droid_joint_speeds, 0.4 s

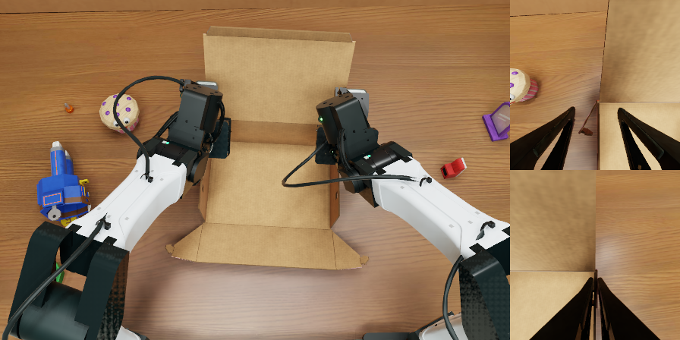R joints 25 95 56 -17 17 24, 386 -130 103, 61 -6 -79, -9 -100 0, 5. L joints -21 98 59 -14 -10 -12, 410 121 102, 61 -6 -79, -10 -100 0, 55. Camera 23 42 902, 35 -1 -94, -3 -100 0

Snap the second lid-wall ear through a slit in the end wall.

[0.00, 0.00, 0.00, 0.00, 0.00, 0.00, 1.00, -0.01, 0.01, 0.01, -0.01, -0.02, -0.01, 0.59]
